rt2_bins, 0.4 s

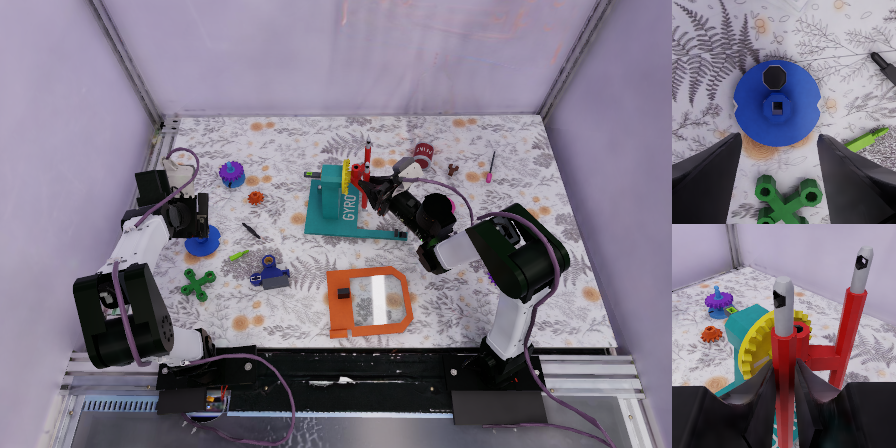R 389 -36 180, 71 69 15, 69 -72 0, 14. L 317 373 90, 60 0 -80, 0 -100 0, 56. Camera -194 15 965, 51 2 -86, 1 -100 -1

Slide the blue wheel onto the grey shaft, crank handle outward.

0 128 128 128 128 128 128 255 133 130 105 130 127 130 132
